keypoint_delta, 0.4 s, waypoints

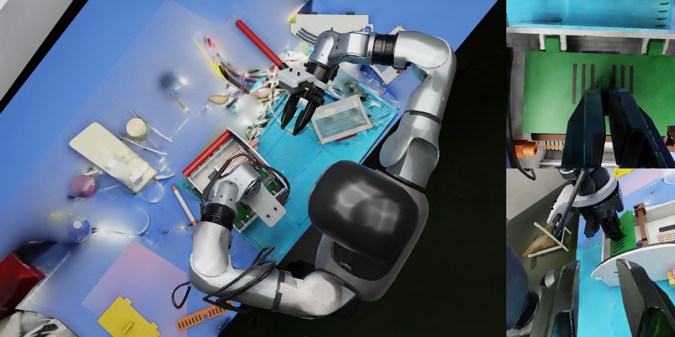R 74 1018 268, -45 32 -84, -67 51 55, 26. L -8 1133 145, 5 100 -5, -72 0 -70, 6. Camera 1206, 0 98 18, 100 0 0

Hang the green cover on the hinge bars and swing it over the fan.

R500500500503498498497502502 L495510506501501504495501498
